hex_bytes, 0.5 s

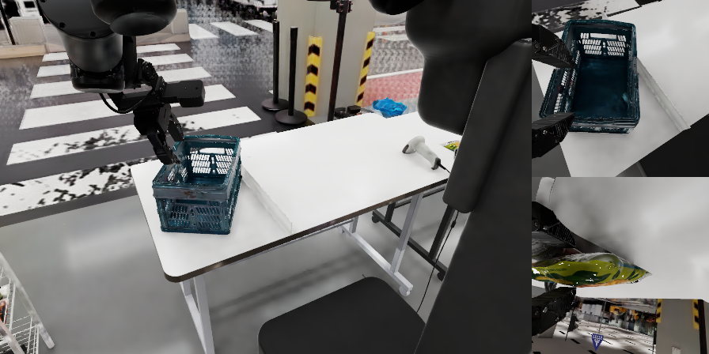R 859 635 1161, 32 37 87, -2 -92 40, 54. L -219 401 730, 15 89 43, 0 43 -90, 63. Camera 660, 0 55 84, 100 -1 0

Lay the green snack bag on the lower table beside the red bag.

81B79D791A4086380657580080080080080080052D
